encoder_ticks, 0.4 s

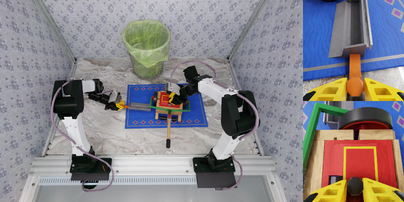R joints 16 103 69 -38 -35 -61, 339 -110 95, 9 61 -79, 99 -13 0, 17. L joints 2 123 72 -50 56 106, 336 182 26, -9 -82 -56, -99 12 -2, 17. Camera -112 -2 853, 50 0 -87, 0 -100 -1
2226,3220,2829,1615,1654,1355,17,2070,3450,2865,1475,2681,3257,17

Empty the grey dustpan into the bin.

2226,3220,2829,1615,1654,1355,0,2072,3447,2868,1457,2678,3255,0
